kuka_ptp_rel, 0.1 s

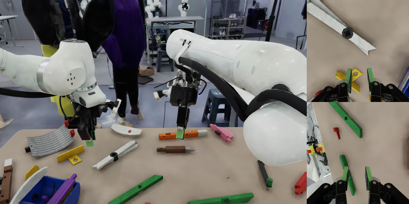R joints 30 50 -21 -48 36 64 -58, 551 -92 129, -60 19 -78, 76 -16 -62, 35. L joints -4 9 -16 -114 4 124 69, 558 216 106, 1 -1 -100, -100 -1 -1, 32. Camera -90 -28 567, 90 3 -44, 3 -100 -2

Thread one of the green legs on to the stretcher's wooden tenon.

R: PTP_REL {A1 2.21, A2 -1.73, A3 -0.98, A4 -3.53, A5 -2.23, A6 4.82, A7 -2.00}
R: GRIP(34.7)
L: GRIP(31.6)
